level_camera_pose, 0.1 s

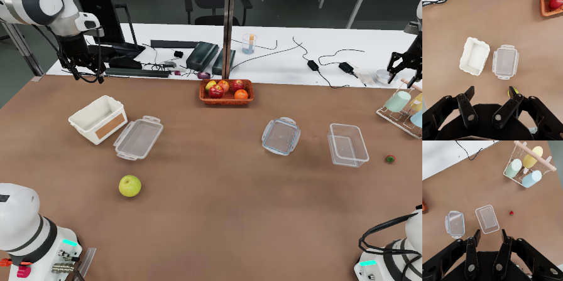R 664 495 672, 1 100 0, 89 -1 -46, 56. L -436 494 688, -2 100 -4, 98 1 -21, 88. Camera 857, 0 77 64, 100 0 0
R666624418501600500589499454056 L391624422498600496598501479088

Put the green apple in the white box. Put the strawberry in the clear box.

R670630414501600501586500449057 L394629413499600498598501479088
